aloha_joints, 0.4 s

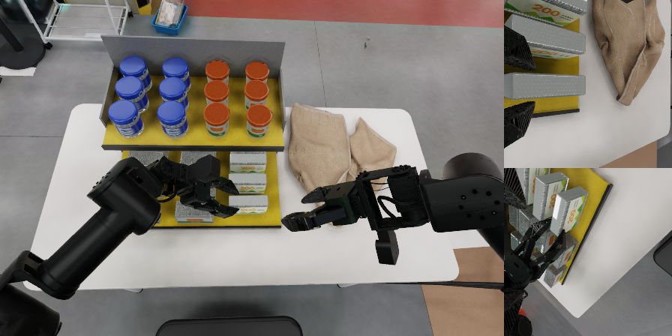R joints -40 -67 30 -120 69 -69 5, 356 -119 237, 12 70 -70, -63 60 49, 93. L joints -32 30 -43 -101 0 37 -63, 432 -12 83, 1 -71 -70, -100 -1 0, 41. Camera 149 -2 866, 44 -6 -89, -2 -100 6
[-0.567, 0.525, -0.747, -1.767, 0.007, 0.644, -1.092, 0.43, -0.703, -1.161, 0.531, -2.090, 1.208, -1.199, 0.094, 0.98]

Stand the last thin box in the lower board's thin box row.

[-0.546, 0.634, -0.665, -1.891, 0.063, 0.697, -1.135, 0.44, -0.703, -1.161, 0.531, -2.090, 1.208, -1.199, 0.094, 0.99]
